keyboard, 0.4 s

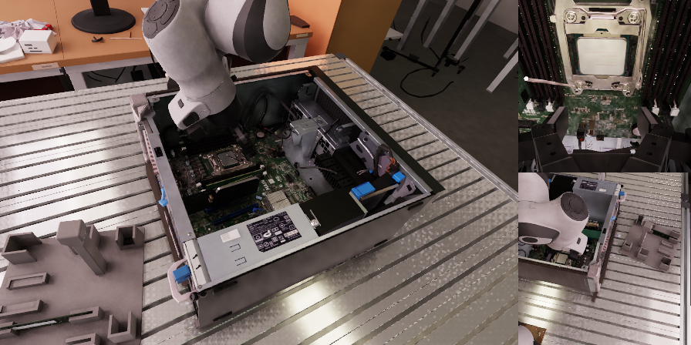R 21 461 494, 43 88 19, -45 3 89, 64. Camera 525, 9 75 66, 99 -12 0

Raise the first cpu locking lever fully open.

> d2 f10 w2 i1 l2 x1
